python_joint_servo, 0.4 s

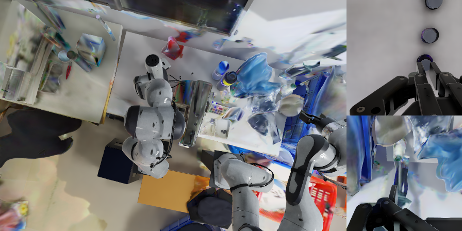R joints -10 -52 -26 -149 -7 126 -30, 341 -473 374, 49 0 -87, 0 100 1, 88. L joints -28 18 31 -142 -24 155 21, 467 298 -5, -1 0 -100, 0 100 -1, 14. Camera 145 144 1326, 8 1 -100, 18 -98 0
right.servo_j([-0.169, -0.910, -0.460, -2.603, -0.130, 2.205, -0.525])
right.gripper.move(0.088)
left.servo_j([-0.494, 0.309, 0.542, -2.475, -0.416, 2.706, 0.374])
left.gripper.move(0.014)

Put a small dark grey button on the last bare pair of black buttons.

left.servo_j([-0.476, 0.342, 0.516, -2.466, -0.448, 2.729, 0.396])
left.gripper.move(0.000)
